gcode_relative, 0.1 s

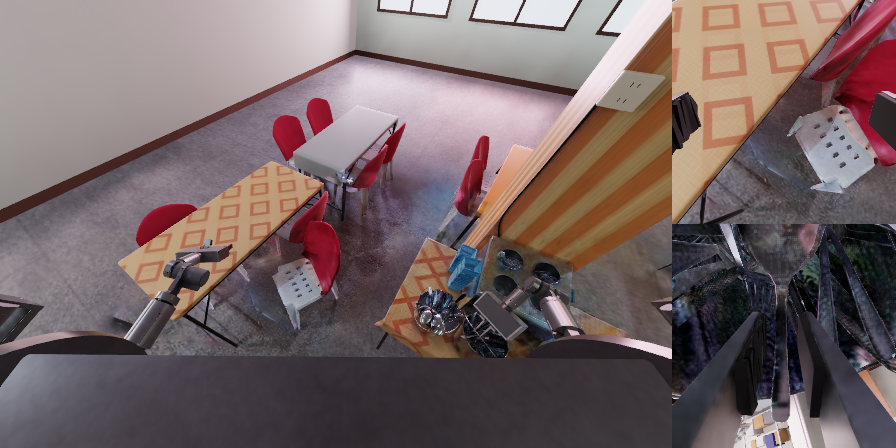R 324 -594 164, -36 39 -85, -92 -31 25, 17. L 640 535 337, 74 0 -67, 3 -100 3, 96. Base. Camera 60 -1 1200, 64 1 -77, 1 -100 0

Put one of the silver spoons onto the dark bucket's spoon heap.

T1 G91 G1 X-1.5 Y1.5 Z-3.4 A0.0 B0.0 C0.0 S14.8
